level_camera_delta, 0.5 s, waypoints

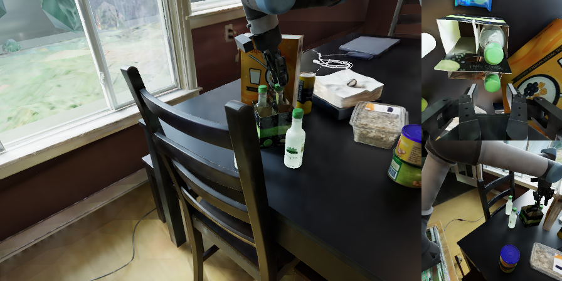R 182 296 788, 31 95 5, -17 1 99, 42. Camera 482, -4 53 84, 100 8 0

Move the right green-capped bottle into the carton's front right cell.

R501526500500500500460
